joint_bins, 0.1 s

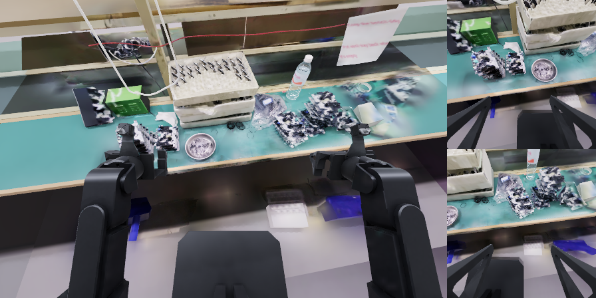R joints 14 13 -9 -122 -16 0 64, 445 -283 209, 70 1 -71, 0 -100 -1, 99. L joints -13 -8 4 124 8 1 -65, 448 247 214, 72 1 -70, 0 -100 -1, 99. Torso joints 12. Base. Camera 219 24 647, 50 1 -87, 0 -100 -1

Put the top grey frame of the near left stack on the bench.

128 128 128 128 128 128 128 253 128 128 128 128 128 128 128 252 128 132 128 128
